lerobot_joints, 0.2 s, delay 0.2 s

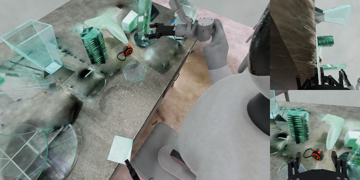R joints -6 11 32 -127 1 49 48, 458 -323 245, 93 25 -29, 26 -96 2, 71. L joints 50 42 28 -93 -116 -14 -62, 184 218 2, 94 -33 0, 0 0 100, 4. Camera 148 207 711, 30 -39 -87, -79 -61 0
{"right_j1.pos": -6.1, "right_j2.pos": 11.3, "right_j3.pos": 32.1, "right_j4.pos": -127.0, "right_j5.pos": 0.8, "right_j6.pos": 48.7, "right_j7.pos": 47.8, "right_grip.pos": 100, "left_j1.pos": 50.1, "left_j2.pos": 41.7, "left_j3.pos": 28.0, "left_j4.pos": -92.7, "left_j5.pos": -115.7, "left_j6.pos": -13.6, "left_j7.pos": -61.7, "left_grip.pos": 5}

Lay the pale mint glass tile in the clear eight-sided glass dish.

{"right_j1.pos": -6.1, "right_j2.pos": 11.3, "right_j3.pos": 32.1, "right_j4.pos": -127.0, "right_j5.pos": 0.8, "right_j6.pos": 48.7, "right_j7.pos": 47.8, "right_grip.pos": 100, "left_j1.pos": 55.6, "left_j2.pos": 50.0, "left_j3.pos": 24.8, "left_j4.pos": -109.5, "left_j5.pos": -115.4, "left_j6.pos": -18.0, "left_j7.pos": -51.3, "left_grip.pos": 0}
